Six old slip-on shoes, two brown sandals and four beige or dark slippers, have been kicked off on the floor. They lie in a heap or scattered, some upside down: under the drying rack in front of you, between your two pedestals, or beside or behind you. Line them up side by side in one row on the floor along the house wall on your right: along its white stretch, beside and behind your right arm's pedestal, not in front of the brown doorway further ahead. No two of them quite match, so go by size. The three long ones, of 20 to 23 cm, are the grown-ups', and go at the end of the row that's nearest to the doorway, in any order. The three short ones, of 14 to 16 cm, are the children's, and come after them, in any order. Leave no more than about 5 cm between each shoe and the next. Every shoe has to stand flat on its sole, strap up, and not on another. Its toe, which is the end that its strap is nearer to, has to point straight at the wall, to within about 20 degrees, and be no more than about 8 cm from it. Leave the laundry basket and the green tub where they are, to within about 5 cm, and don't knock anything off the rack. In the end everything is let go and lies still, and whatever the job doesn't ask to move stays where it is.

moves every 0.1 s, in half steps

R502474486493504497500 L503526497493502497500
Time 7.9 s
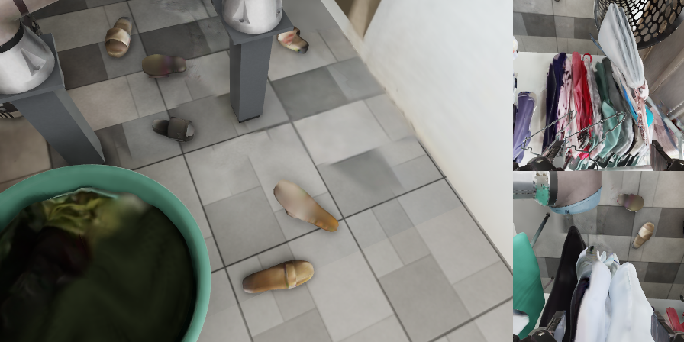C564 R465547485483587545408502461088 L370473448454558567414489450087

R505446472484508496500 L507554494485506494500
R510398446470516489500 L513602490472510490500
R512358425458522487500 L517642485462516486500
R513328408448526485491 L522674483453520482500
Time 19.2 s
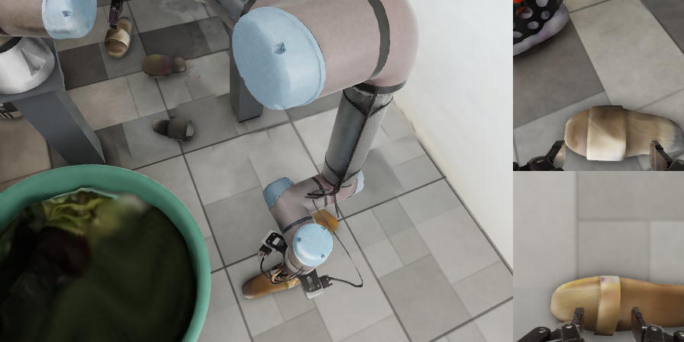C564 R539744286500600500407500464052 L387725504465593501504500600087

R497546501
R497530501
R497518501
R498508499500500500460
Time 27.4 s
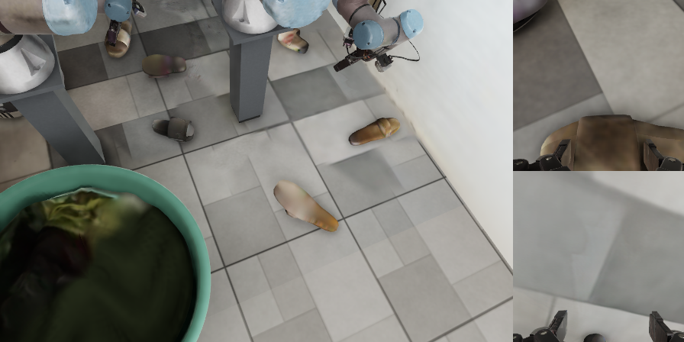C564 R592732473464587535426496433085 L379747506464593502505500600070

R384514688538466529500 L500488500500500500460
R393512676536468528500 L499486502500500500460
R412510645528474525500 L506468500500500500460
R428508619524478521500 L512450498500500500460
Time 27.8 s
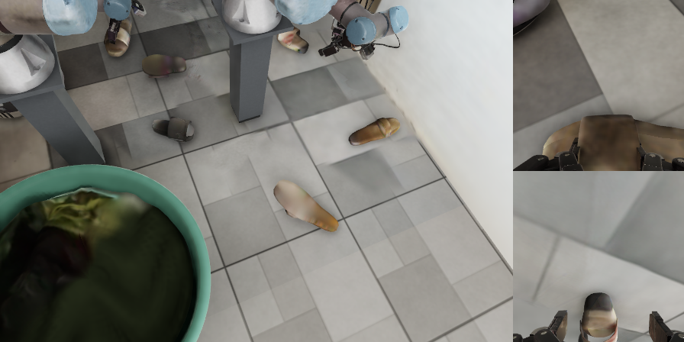C564 R579733494450576541435499424085 L379745506464593502505500600053

R451504579515486515500 L517424496500500500460
R470502550509490508500 L521406496
R484502528507494505500 L521412496
R492500514 L517422496
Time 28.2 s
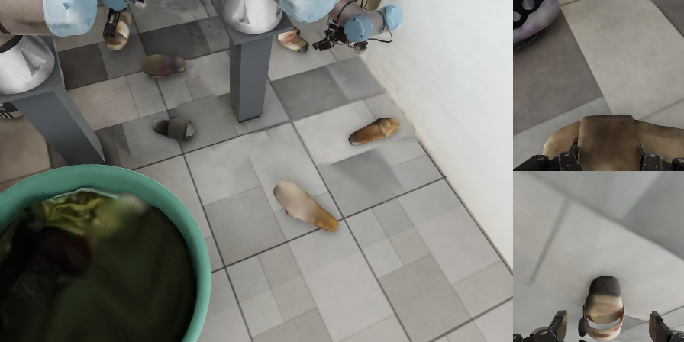C564 R575734501444571542439500421085 L381736505464593502505500600053

R495500507 L512446498
L507466499
L504480500
L502490501
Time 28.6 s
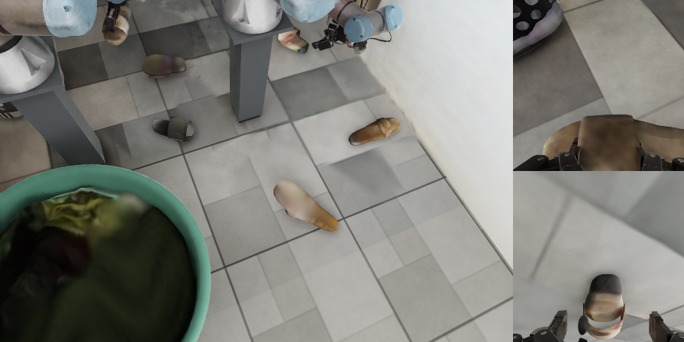C564 R574734502443570543440500420085 L382731505464593502505500600053

L502494501
hold
hold
hold
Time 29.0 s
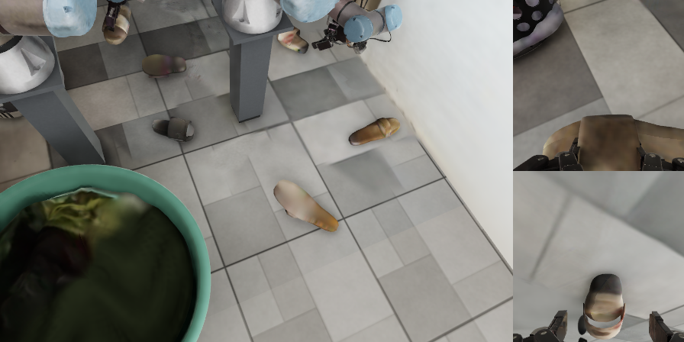C564 R574734502443570543440500420085 L382730505464593502505500600053

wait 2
L512482481496500498490
L526462463495500496490
L552430429492498494490
L574402403489498491490
L589386377487496490490
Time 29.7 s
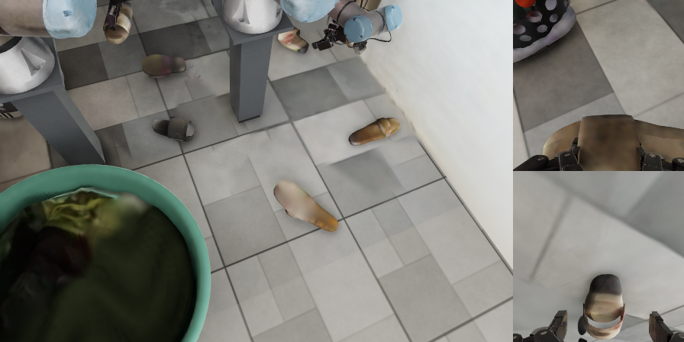C564 R574734502443571543440500420085 L386725500465594500505502600053

L598378361487496490490
L604384346487498490490
L609392335489498491490
L611408325490500493490
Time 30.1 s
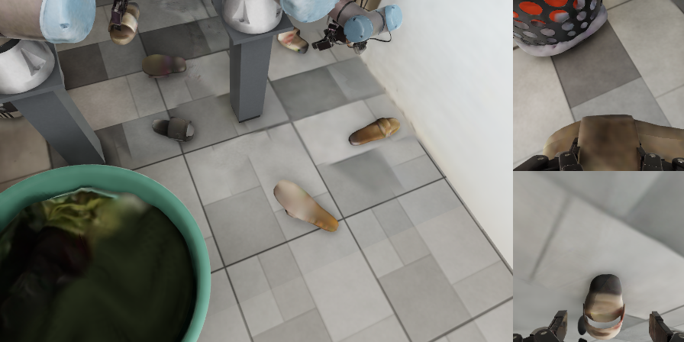C564 R574734502443571543440500420085 L398710483469595494504508600053

L611420319493500495490
L614440313495502496490
L613454309
L612470306499506497490
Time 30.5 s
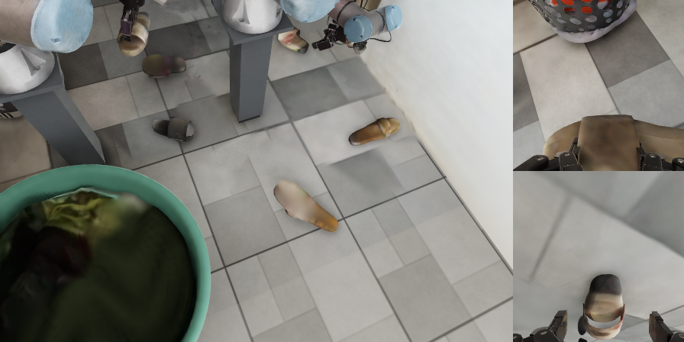C564 R574734502443571543440500420085 L414701459471595491505510599053

L610482306501506498490
L607494302503508499490
L606502301504508500490
L604510301505508498490
